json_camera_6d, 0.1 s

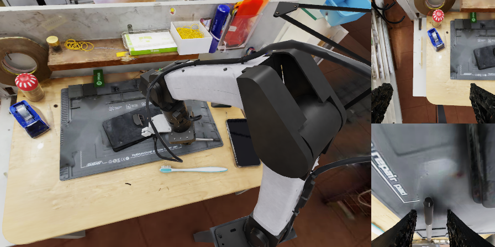R 4 41 614, 19 47 86, -4 -87 49, 38. L -362 -22 233, -27 0 96, 95 -16 26, 94. Camera 565, 13 -49 -86
{"right": {"position": [0.004, 0.041, 0.614], "rotation": [-0.981, 0.123, 0.149, -0.035, -0.872, 0.488], "gripper": 0.038}, "left": {"position": [-0.362, -0.022, 0.233], "rotation": [-0.155, -0.987, -0.039, 0.951, -0.160, 0.263], "gripper": 0.094}}

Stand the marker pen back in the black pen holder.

{"right": {"position": [0.004, 0.041, 0.613], "rotation": [-0.981, 0.123, 0.149, -0.035, -0.872, 0.488], "gripper": 0.034}, "left": {"position": [-0.362, -0.022, 0.233], "rotation": [-0.155, -0.987, -0.039, 0.952, -0.160, 0.263], "gripper": 0.094}}
